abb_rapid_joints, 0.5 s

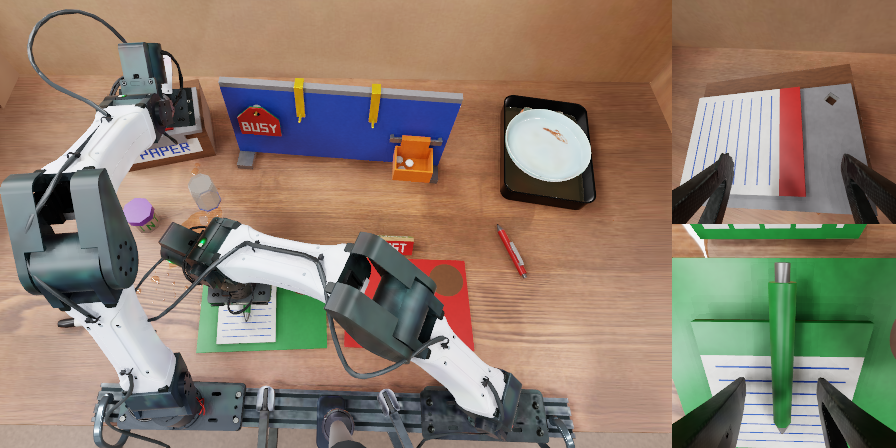R joints 67 133 106 -62 3 63, 191 163 33, 6 1 -100, 5 -100 -1, 50. L joints 5 111 85 -18 -15 2, 526 341 157, 66 31 -68, 24 -95 -20, 75. Camera -47 1 799, 45 0 -89, 1 -100 1
T_ROB_R: MoveAbsJ [67.4,132.7,106.1,-61.5,3.2,63.1], vmax, fine, tool0;
T_ROB_R: g_MoveTo 49.8;
T_ROB_L: MoveAbsJ [5.3,111.3,84.7,-17.7,-14.9,2.4], vmax, fine, tool0;
T_ROB_L: g_MoveTo 75.3;

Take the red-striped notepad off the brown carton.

T_ROB_R: MoveAbsJ [64.4,124.7,103.6,-64.2,1.2,59.7], vmax, fine, tool0;
T_ROB_R: g_MoveTo 50.1;
T_ROB_L: g_MoveTo 76.3;
